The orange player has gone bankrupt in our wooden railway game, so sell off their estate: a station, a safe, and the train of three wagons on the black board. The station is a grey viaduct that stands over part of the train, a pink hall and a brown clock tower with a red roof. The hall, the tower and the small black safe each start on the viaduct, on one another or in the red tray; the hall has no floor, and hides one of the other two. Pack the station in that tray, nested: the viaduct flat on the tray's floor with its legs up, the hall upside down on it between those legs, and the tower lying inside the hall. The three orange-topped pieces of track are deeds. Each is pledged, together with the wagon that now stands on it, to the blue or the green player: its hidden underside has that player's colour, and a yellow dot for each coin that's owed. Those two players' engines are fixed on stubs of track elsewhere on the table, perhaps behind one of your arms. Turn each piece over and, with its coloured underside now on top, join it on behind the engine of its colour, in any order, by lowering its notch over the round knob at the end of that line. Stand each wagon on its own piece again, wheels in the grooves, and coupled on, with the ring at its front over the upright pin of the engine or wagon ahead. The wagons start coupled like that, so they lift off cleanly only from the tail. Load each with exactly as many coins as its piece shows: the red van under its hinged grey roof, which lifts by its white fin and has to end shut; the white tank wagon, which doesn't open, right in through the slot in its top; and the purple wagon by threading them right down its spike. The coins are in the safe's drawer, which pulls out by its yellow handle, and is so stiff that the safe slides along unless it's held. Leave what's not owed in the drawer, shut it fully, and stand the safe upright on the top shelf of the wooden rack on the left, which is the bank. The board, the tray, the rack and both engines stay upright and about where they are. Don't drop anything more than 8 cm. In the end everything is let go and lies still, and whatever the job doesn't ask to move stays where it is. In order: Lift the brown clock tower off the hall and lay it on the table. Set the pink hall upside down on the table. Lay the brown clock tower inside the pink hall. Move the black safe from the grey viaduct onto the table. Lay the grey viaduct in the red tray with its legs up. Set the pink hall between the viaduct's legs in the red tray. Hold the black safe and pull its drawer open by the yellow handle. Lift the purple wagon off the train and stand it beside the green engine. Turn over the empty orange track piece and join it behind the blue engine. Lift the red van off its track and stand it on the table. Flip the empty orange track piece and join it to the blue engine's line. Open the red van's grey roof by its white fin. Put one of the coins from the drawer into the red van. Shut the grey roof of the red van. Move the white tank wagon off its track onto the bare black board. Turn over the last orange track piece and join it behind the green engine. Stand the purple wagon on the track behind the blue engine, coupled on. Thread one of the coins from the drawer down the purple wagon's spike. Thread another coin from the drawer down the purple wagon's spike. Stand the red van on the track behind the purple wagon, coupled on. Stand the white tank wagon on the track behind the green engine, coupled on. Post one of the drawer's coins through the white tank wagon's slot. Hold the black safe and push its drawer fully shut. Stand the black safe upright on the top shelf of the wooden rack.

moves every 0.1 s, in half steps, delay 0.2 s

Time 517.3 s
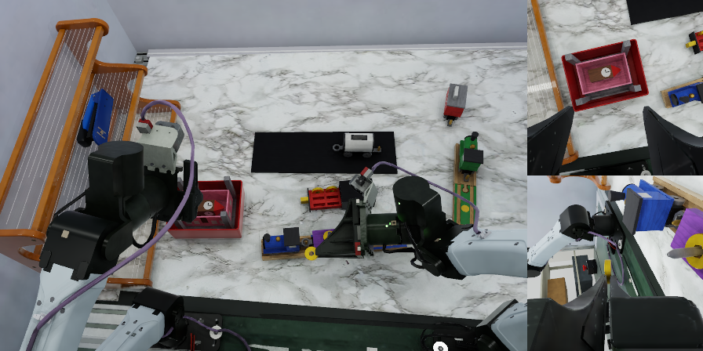C559 R501690320404526512528595514005 L442663341519564574597501474070

R499486497506500505496
R499486497506500505496
R499486497506500505496
R499486497506500505496
R499486497506500505496
R499486497506500505496
R499486497506500505496
R499488497504500504496
R500496496
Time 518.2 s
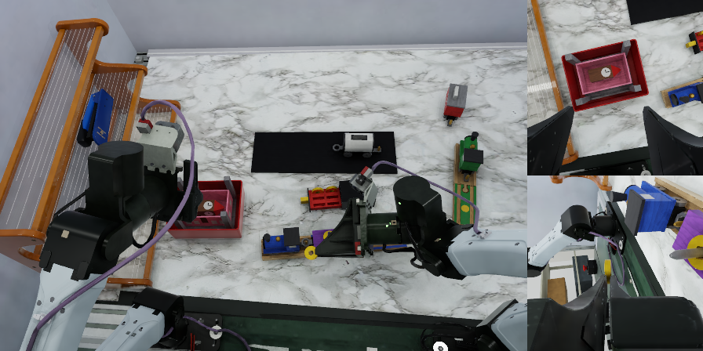C559 R501688320404525512527595516005 L442663341519564574597501474070

R500502496
R503506495
R502506496
R502506496
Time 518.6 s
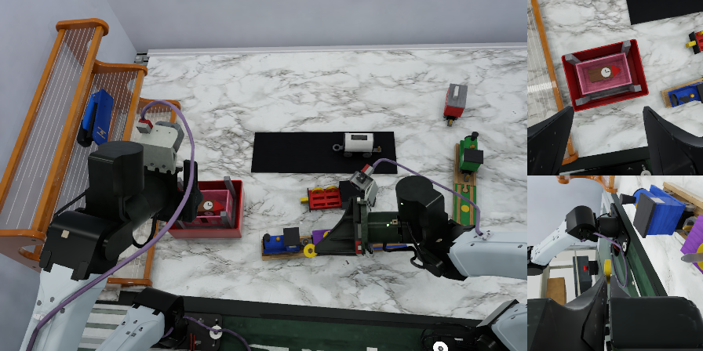C559 R501687320403523513525595518005 L442663341519564574597501474070

R502506496
R502506496
R502506496
R502506496
R502506496
R502504496
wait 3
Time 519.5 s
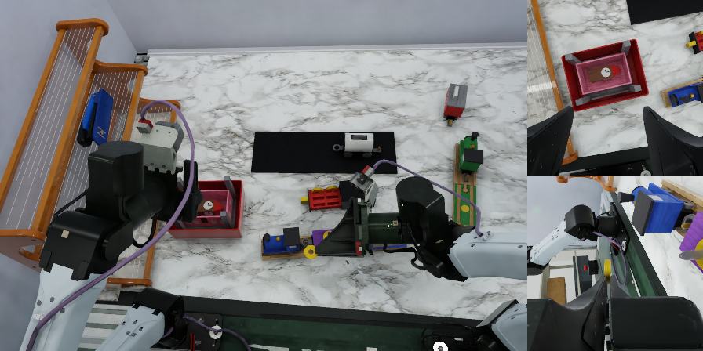C559 R501687319403523512525595517005 L442663341519564574597501474070

R513504518
R526506538
R537508555
R542510564
R526508547
R520508535503492499496
R515512528503492499496
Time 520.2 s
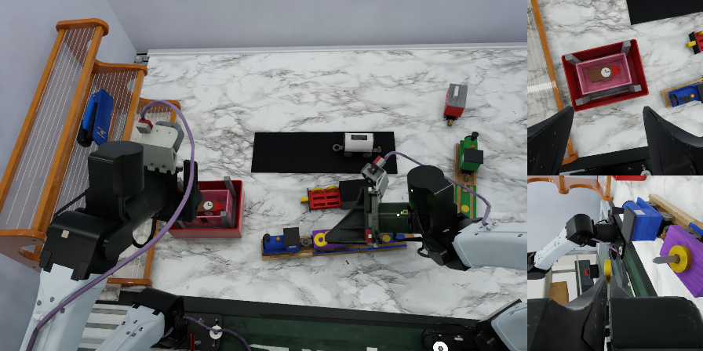C559 R507688328404523516525596515005 L442663341519564574597501474070

R519516530501494498496
R515512528
R510514521
R504516511
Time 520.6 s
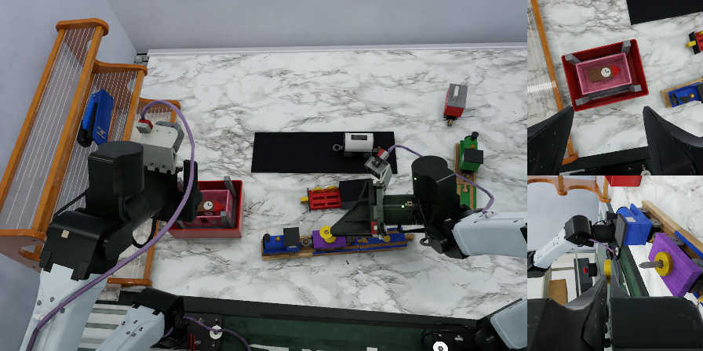C559 R510690331404523514525595516005 L442663341519564574597501474070

R501522507
R502520510
R503520508
R504514509
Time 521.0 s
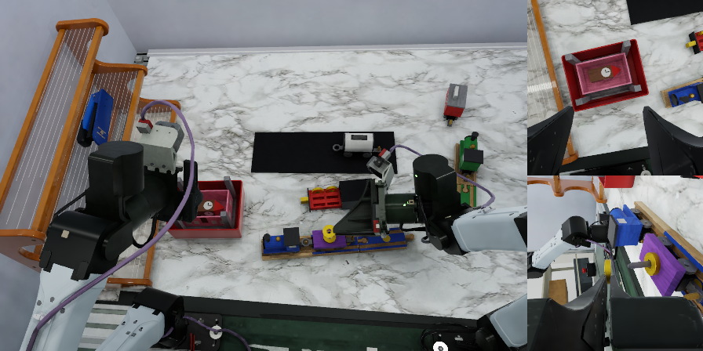C559 R510692331404524513526596515005 L442663341519564574597501474070

R504512506
R504508506
R501508507501500498496
R501508507
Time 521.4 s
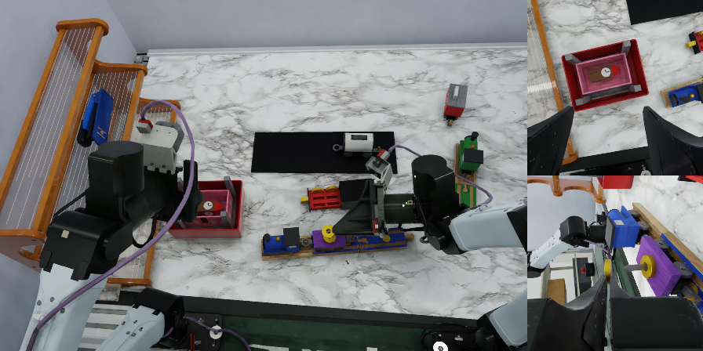C559 R510693331404523513525595517005 L442663341519564574597501474070

R503508508
R503508508
R503508508
R503508508
R503508508
R503510508
R503508508
R501508507
R501504507
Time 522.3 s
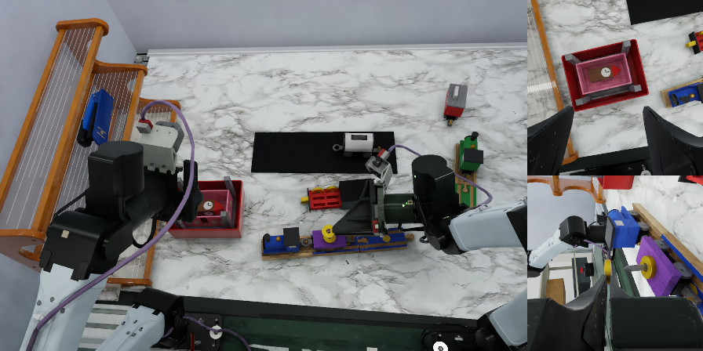C559 R510693331404523513525595517005 L442663341519564574597501474070

R501504507
R501504507
R501504507
R501504507
R501504507
R500504504
R500504504
R500504504
R501502507
R499502506
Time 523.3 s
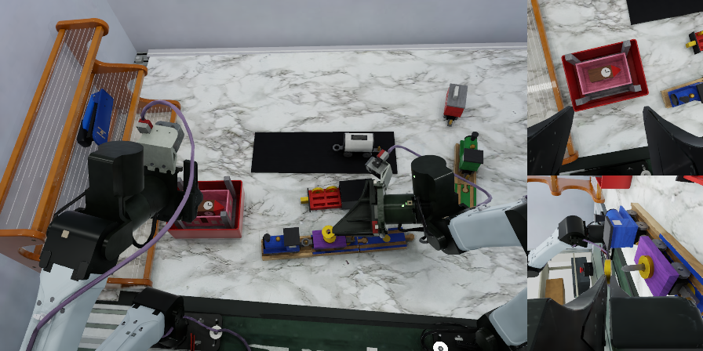C559 R510694331404523513525595517005 L442663341519564574597501474070

R504504506
R507506508503502499496
R507506508
R504504506
hold
R500502500
hold
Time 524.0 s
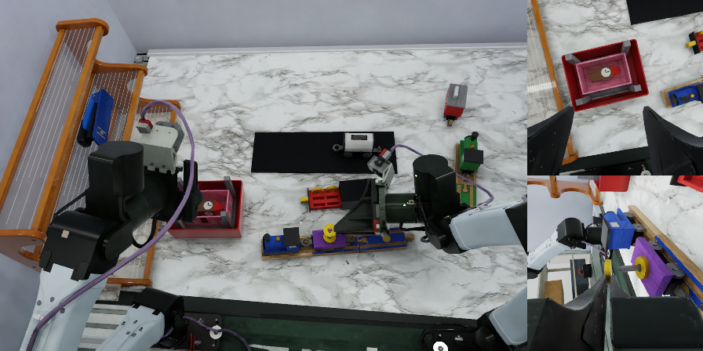C559 R511694332404524514526595517005 L442663341519564574597501474070

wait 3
R501508503498500499496
R499516502
R500516500
R499514502501498498496
R499512502
R499510502
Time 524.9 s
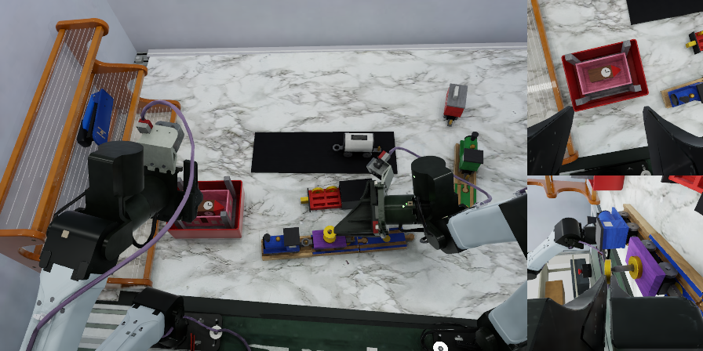C559 R511696332404525514527595516005 L442663341519564574597501474070

R499514502
R501514503
R499512502
R499508502
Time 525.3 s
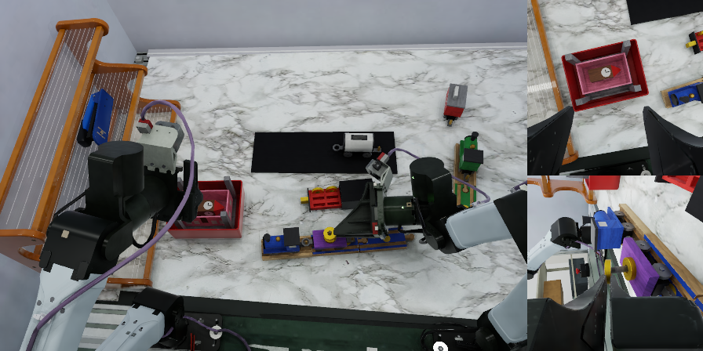C559 R511698332404525513527595516005 L442663341519564574597501474070

hold
R500498500
hold
hold
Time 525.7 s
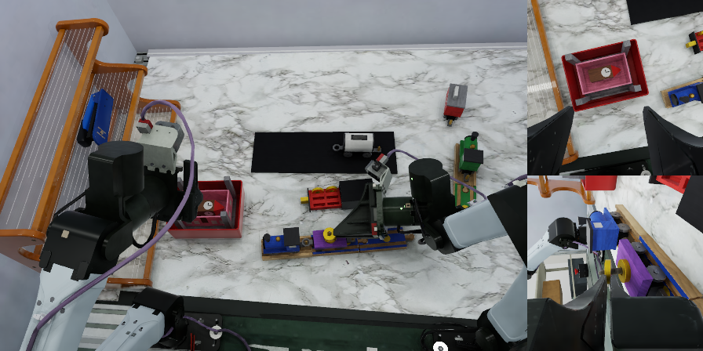C559 R511699333404525513527595516005 L442663341519564574597501474070

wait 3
R502500501
R502502501500500500496
R500502500498500499514
R498502499498500499510
R500502500498500499508
hold
hold
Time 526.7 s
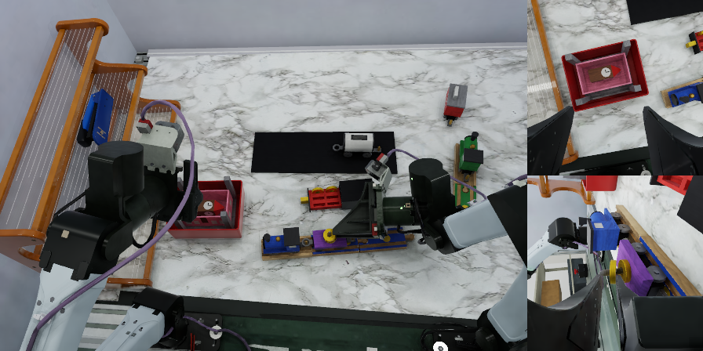C559 R510699333404525514527595517015 L442663341519564574597501474070

hold
R515492492
R530484486498498499500
R549468487
R562454489500496500500
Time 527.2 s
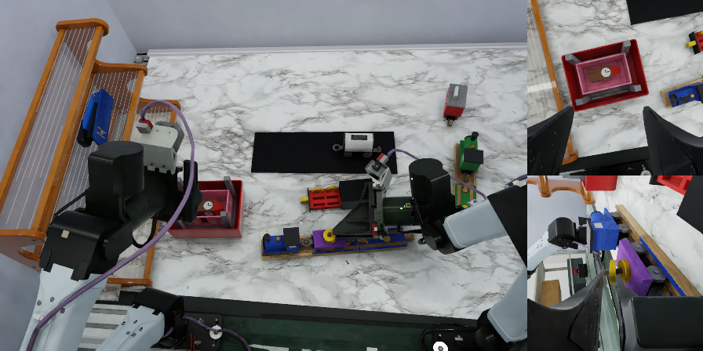C559 R512699333404526514528595517015 L442663341519564574597501474070

R556454526500506491500
R545456565499514484500
R529462598496520476508
R523474610495524470508
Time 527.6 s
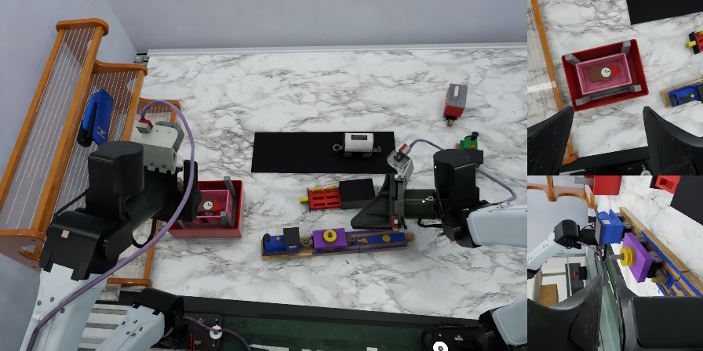C559 R521692338406526521530593519015 L442663341519564574597501474070

R527484610492528467513
R534494611489532463508
R544498612488534461511
R552496614489536459506
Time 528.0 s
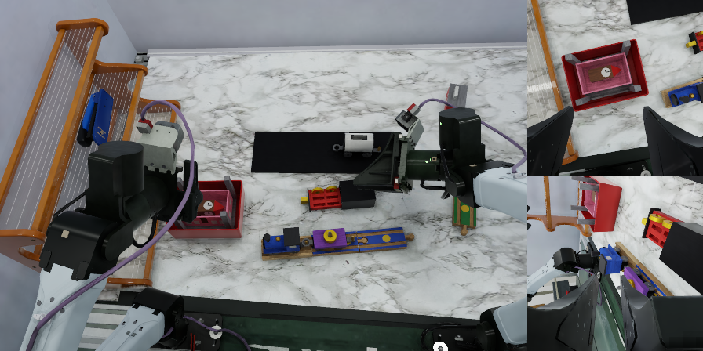C559 R523684357412536532543588519028 L442663341519564574597501474070

R563498615491536455509
R571502612490536453506
R581510606489536450510
R588514600489534450507
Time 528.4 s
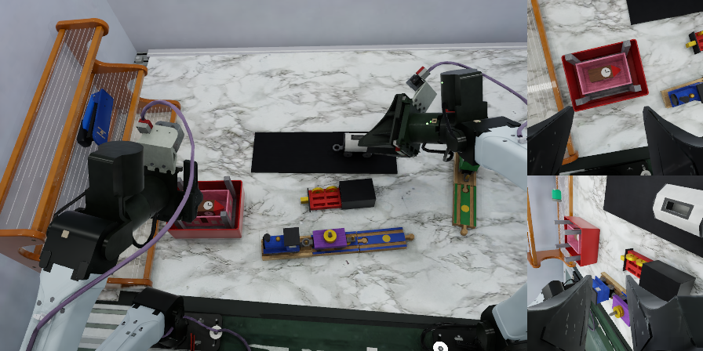C559 R530680376426550545560579512039 L442663341519564574597501474070

R595522591489534447511
R601526584487532446507
R606528574486532444511
R612530567486530444507
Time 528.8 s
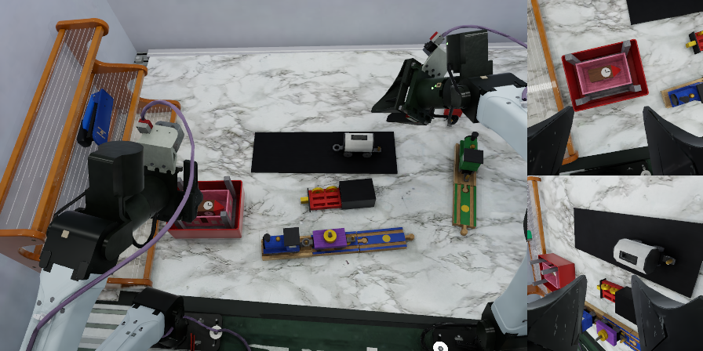C559 R542679393446564555577564501051 L442663341519564574597501474070

R617530557484528443512
R623532549481528444508
R645532542477530435506
R664530534474532427500
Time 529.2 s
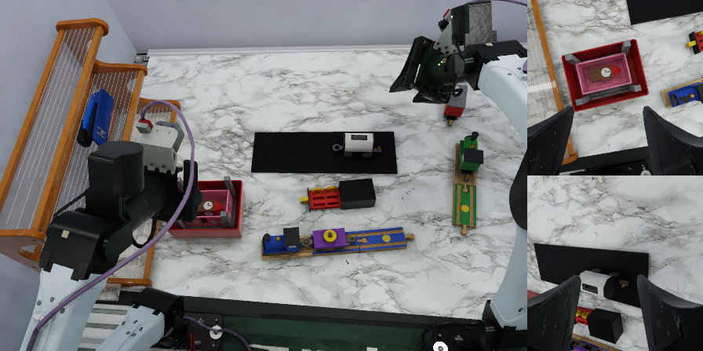C559 R557682406471576558589543489064 L442663341519564574597501474070

R673528516471530425500
R673526495469528424500
R627548483472520444500
R580566484477514461500
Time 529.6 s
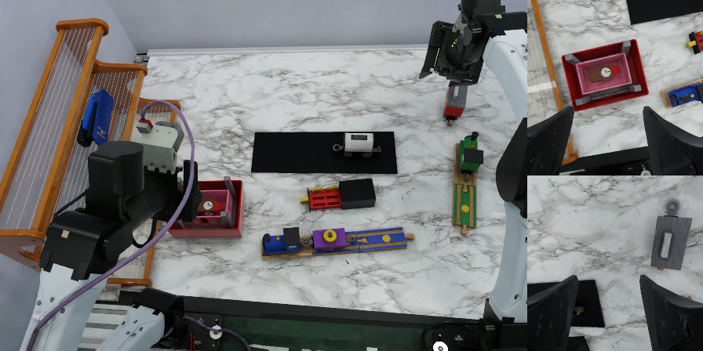C559 R578685415502584555596514475064 L442663341519564574597501474070

R541554485484508478500
R519540489488504487500
R507524495495502493500
R499512502497502496500
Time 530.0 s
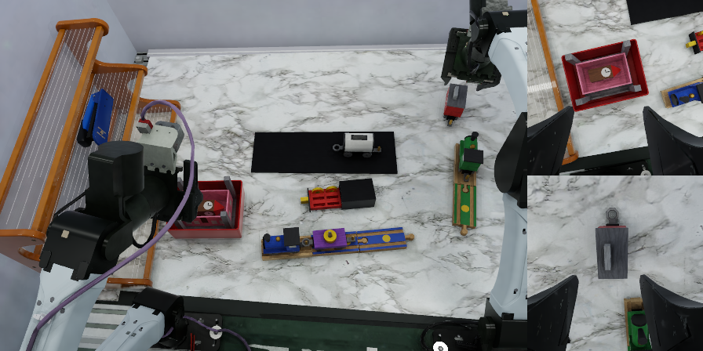C559 R588691413516587547595499470064 L442663341519564574597501474070

R497512501
R498510499
R498510499
R498506499
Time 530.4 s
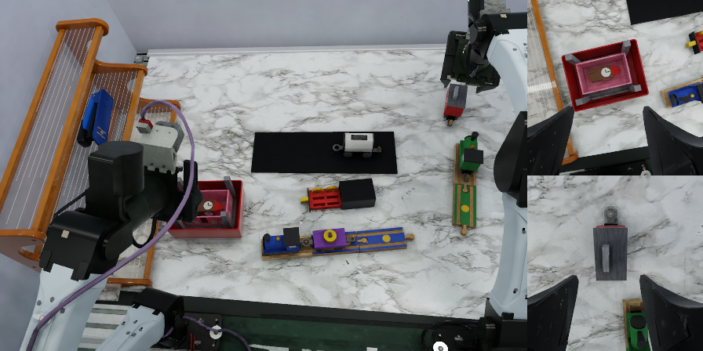C559 R588692414516587547595499470064 L442663341519564574597501474070

R498506499
R498506499
R498506499
R498506499
R498506499
R500506500
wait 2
